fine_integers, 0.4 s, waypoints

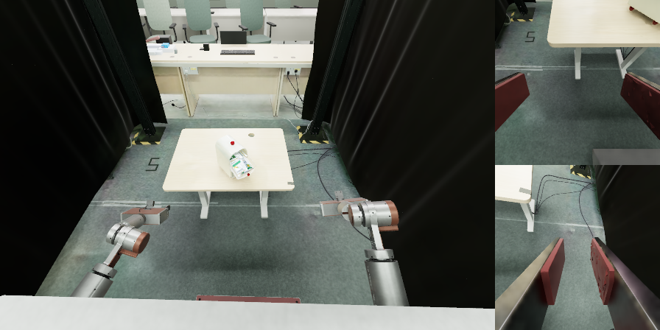R 528 -368 251, 61 -26 -75, -4 -95 30, 23. L 540 423 160, 72 0 -69, 1 -100 1, 84. Base. Camera 62 2 978, 68 1 -73, 2 -100 0
52791,-36793,25137,26881,782,9229,2298,54013,42325,15994,28855,248,12356,8400,0,0,0

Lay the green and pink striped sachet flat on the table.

46827,-32286,28055,25450,1094,7253,2136,54013,42336,15995,28847,228,12354,8400,0,0,4
